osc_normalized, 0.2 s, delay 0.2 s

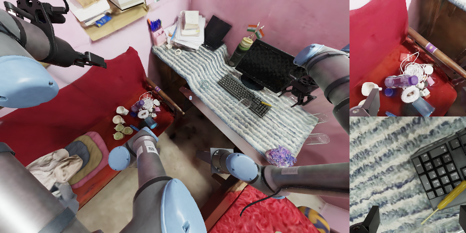R 391 -676 160, -28 2 -96, 90 34 -26, 88. L 371 366 442, 50 3 -86, 1 -100 -3, 88. Camera 69 13 754, 30 4 -95, 6 -100 -2

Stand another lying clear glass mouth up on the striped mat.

[0.018, -0.283, -0.113, 0.111, -0.205, 0.017, -1.00, 0.000, 0.000, 0.000, 0.000, 0.000, 0.000, -1.00]
